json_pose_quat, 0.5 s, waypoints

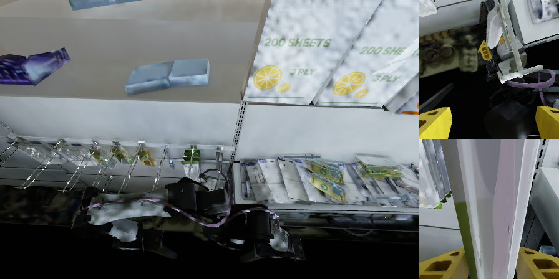R 185 -52 10, 97 11 -23, 13 -99 6, 34. L 101 5 234, 35 -21 -91, -25 -96 12, 65. Camera -99 -8 882, 62 2 -79, 5 -100 1
{"right": {"position": [0.185, -0.052, 0.010], "rotation": [0.018, -0.780, -0.069, -0.622], "gripper": 0.034}, "left": {"position": [0.101, 0.005, 0.234], "rotation": [0.086, 0.972, -0.115, 0.189], "gripper": 0.065}}

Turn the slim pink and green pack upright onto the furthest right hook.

{"right": {"position": [0.185, -0.048, 0.010], "rotation": [0.029, -0.780, -0.064, -0.622], "gripper": 0.000}, "left": {"rotation": [0.086, 0.971, -0.114, 0.189]}}
